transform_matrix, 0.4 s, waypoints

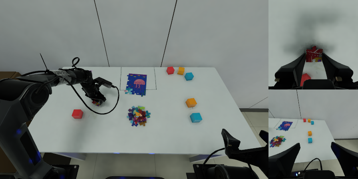R 106 -334 251, 84 -15 -51, -10 -99 13, 100. L 371 228 22, -2 -3 -100, -52 -85 4, 50. Camera 9 0 617, 60 1 -80, 0 -100 -1
right matrix: 0.526 -0.100 0.845 0.106 0.062 -0.986 -0.155 -0.334 0.848 0.134 -0.513 0.251; gripper: 0.100
left matrix: 0.853 -0.521 -0.021 0.371 -0.521 -0.853 -0.031 0.228 -0.002 0.038 -0.999 0.022; gripper: 0.050

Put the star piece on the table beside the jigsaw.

right matrix: 0.526 -0.100 0.845 0.106 0.062 -0.986 -0.155 -0.334 0.848 0.134 -0.512 0.251
left matrix: 0.853 -0.521 -0.022 0.370 -0.522 -0.853 -0.030 0.228 -0.004 0.037 -0.999 0.006; gripper: 0.047
